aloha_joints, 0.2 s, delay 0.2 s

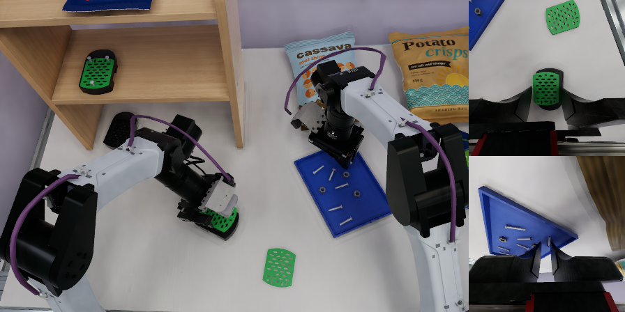R joints 19 138 111 -66 0 -37, 407 -190 16, -4 -1 -100, 83 -56 -2, 20. L joints -22 109 68 -51 43 95, 269 100 41, -27 -62 -74, -90 43 -3, 60. Camera -14 -12 852, 46 9 -88, 4 -100 -8
[-0.388, 1.909, 1.185, -0.885, 0.744, 1.656, 0.68, 0.326, 2.406, 1.945, -1.160, -0.002, -0.649, 0.22]

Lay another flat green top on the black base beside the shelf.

[-0.384, 1.933, 1.204, -0.942, 0.780, 1.686, 0.21, 0.326, 2.405, 1.945, -1.158, -0.005, -0.649, 0.23]
